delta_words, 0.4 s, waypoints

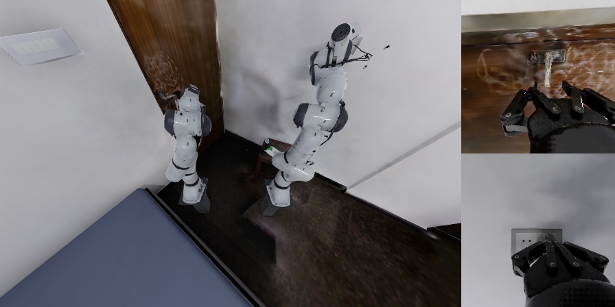R 706 252 1084, 55 34 76, -81 -1 59, 0. L -490 565 1073, -80 0 60, 1 -100 2, 66. Camera 1114, -2 79 62, 100 2 0

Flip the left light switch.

R right 2 up 1 away 4 tipaway 0 open 1 L right 0 open 1
